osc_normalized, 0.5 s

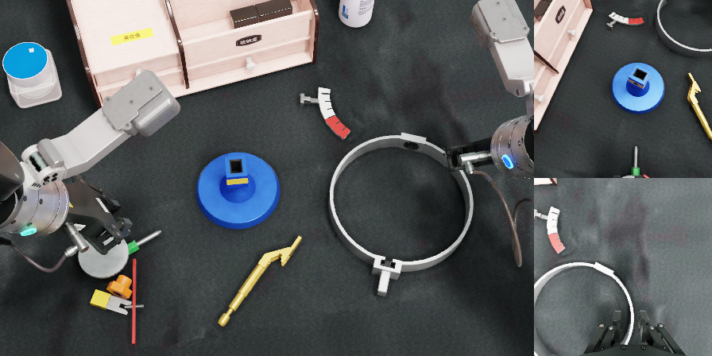R 468 -220 72, 41 1 -91, 3 -100 0, 21. L 469 170 71, 24 -35 -90, -90 -42 -8, 17. Camera 95 78 860, 44 -8 -89, -19 -98 0

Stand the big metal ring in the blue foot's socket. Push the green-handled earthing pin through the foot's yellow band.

[-0.109, -0.009, -0.055, 0.025, 0.233, -0.107, 0.44, -0.057, -0.046, -0.028, 0.058, 0.121, -0.064, 0.57]
